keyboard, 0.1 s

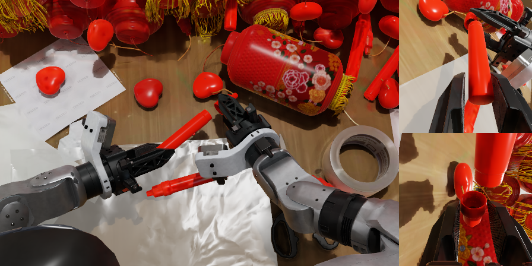R 33 702 279, -44 40 81, -21 -92 34, 25. L -58 683 204, 84 31 44, 51 -71 -49, 20. Camera 751, -1 95 32, 100 1 0

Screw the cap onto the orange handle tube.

R> j1 x25 L> d1 f1 w1 x20
